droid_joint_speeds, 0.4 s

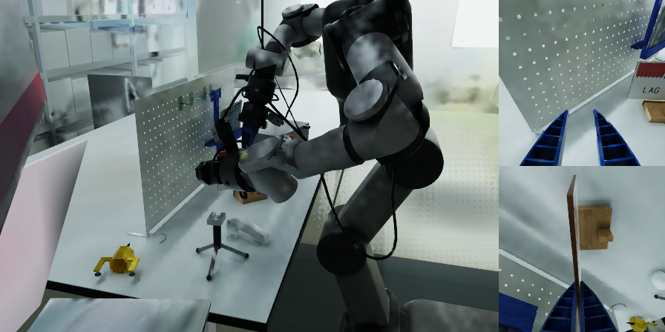R joints -83 -56 90 -120 117 -56 -43, 342 -65 156, 18 19 -96, -71 71 1, 3. L joints 21 63 -13 -112 -10 -20 41, 353 233 199, 74 -62 -26, -64 -77 0, 29. Camera -49 1175 575, 27 -90 -34, -96 -29 0

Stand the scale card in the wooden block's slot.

[0.05, 0.04, 0.04, 0.03, 0.09, 0.01, 0.02, 1.00, 0.00, 0.00, 0.00, 0.00, 0.00, 0.00, 0.00, 0.71]
